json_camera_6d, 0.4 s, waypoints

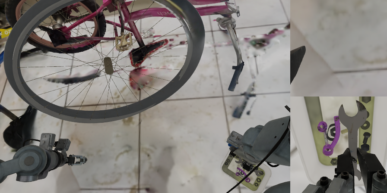R 426 287 899, 29 50 82, 61 -75 25, 10. L -299 273 943, 17 26 95, 98 -2 -17, 101. Camera 1068, -16 -42 -89
{"right": {"position": [0.426, 0.287, 0.899], "rotation": [-0.737, -0.427, 0.524, 0.611, -0.753, 0.247], "gripper": 0.010}, "left": {"position": [-0.299, 0.273, 0.943], "rotation": [0.030, -0.965, 0.259, 0.985, -0.016, -0.174], "gripper": 0.101}}

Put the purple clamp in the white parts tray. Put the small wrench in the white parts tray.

{"right": {"position": [0.434, 0.301, 0.920], "rotation": [-0.742, -0.419, 0.524, 0.604, -0.756, 0.250], "gripper": 0.001}, "left": {"position": [-0.299, 0.273, 0.943], "rotation": [0.031, -0.965, 0.259, 0.984, -0.016, -0.175], "gripper": 0.101}}
